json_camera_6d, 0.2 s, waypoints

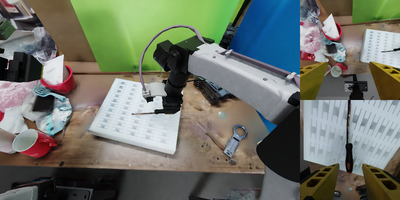R 63 15 518, -15 55 82, -9 -83 55, 49. L -332 -72 338, 3 5 100, 100 7 -3, 94. Camera 565, -1 -55 -84
{"right": {"position": [0.063, 0.015, 0.518], "rotation": [-0.986, -0.008, -0.169, -0.087, -0.833, 0.546], "gripper": 0.049}, "left": {"position": [-0.332, -0.072, 0.338], "rotation": [0.072, -0.996, 0.052, 0.997, 0.070, -0.035], "gripper": 0.094}}

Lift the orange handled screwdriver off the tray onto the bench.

{"right": {"position": [0.059, 0.026, 0.526], "rotation": [-0.985, -0.017, -0.170, -0.080, -0.832, 0.549], "gripper": 0.049}, "left": {"position": [-0.332, -0.072, 0.338], "rotation": [0.072, -0.996, 0.052, 0.997, 0.070, -0.035], "gripper": 0.094}}
